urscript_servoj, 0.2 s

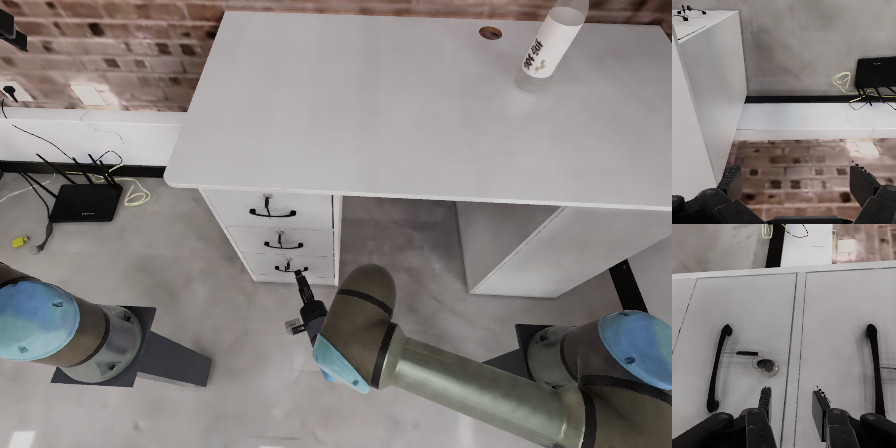R joints 160 9 79 -250 -134 104, 262 116 -454, 88 42 -23, 20 9 97, 36. L joints 72 -127 111 -103 -81 -16, 373 540 228, 48 1 -87, -2 100 1, 88. Camera -112 -15 560, 49 2 -87, 5 -100 0
servoj([2.7984, 0.1648, 1.3736, -4.3635, -2.3304, 1.8066]) # right
rq_move(150) # right
servoj([1.2624, -2.2119, 1.9452, -1.7957, -1.4149, -0.2721]) # left
rq_move(0) # left

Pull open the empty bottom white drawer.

servoj([2.7927, 0.3395, 1.1470, -4.3122, -2.3231, 1.8042]) # right
rq_move(151) # right
